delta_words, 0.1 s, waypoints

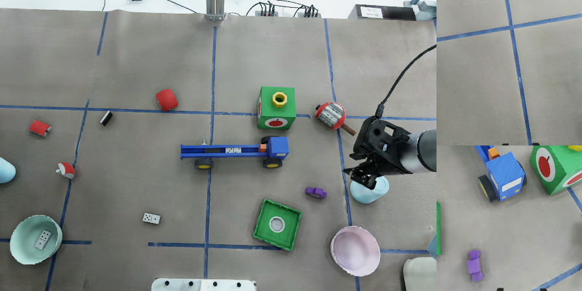R 341 672 200, -20 97 17, 47 -6 88, 40. L -839 582 242, -3 100 -4, 99 2 -17, 26. Camera 807, 1 94 35, 100 -1 0

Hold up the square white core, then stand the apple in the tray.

R down 10 away 20 tipaway 0 close 1 L close 1
